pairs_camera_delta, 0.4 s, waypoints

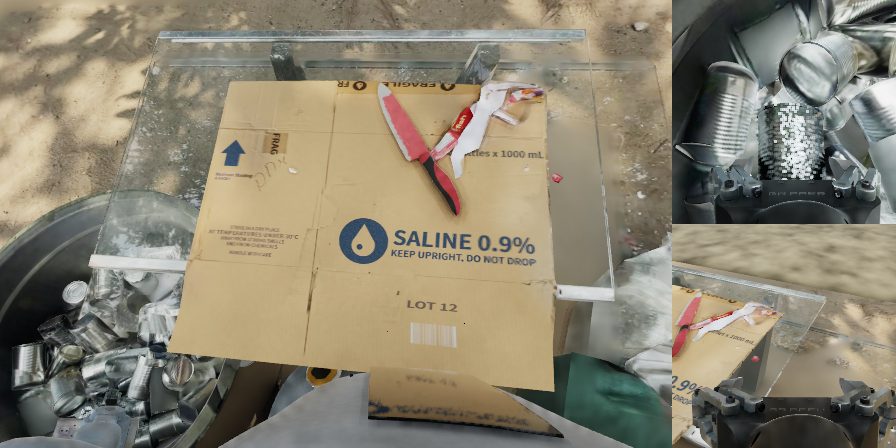R 546 9 398, -17 -48 86, 96 -29 2, 103. L -611 508 977, -49 29 82, 8 -93 37, 83. Camera 635, -8 -38 -92

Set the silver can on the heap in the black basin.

L: position x=+2 y=-1 z=+0 grip=+9
